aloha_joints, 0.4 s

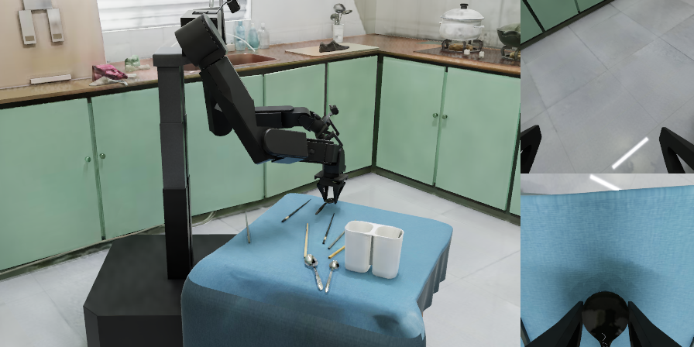R joints -31 6 46 -54 -19 26 73, 539 -59 40, 1 -1 -100, 86 -51 1, 35. L joints 6 -8 0 86 0 0 -36, 604 268 159, 82 9 -56, 0 -99 -15, 99. Torso joints 115. Base. Camera 264 -2027 856, 1 94 -34, 100 -2 0
[0.097, -0.145, -0.004, 1.505, -0.006, -0.006, -0.631, 0.99, -0.544, 0.109, 0.807, -0.950, -0.326, 0.450, 1.278, 0.35, 0.115, 0.000, 0.000, 0.000]

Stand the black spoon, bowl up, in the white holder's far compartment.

[0.097, -0.145, -0.004, 1.505, -0.006, -0.006, -0.631, 0.99, -0.540, 0.114, 0.803, -0.959, -0.331, 0.450, 1.280, 0.32, 0.115, 0.000, 0.000, 0.000]
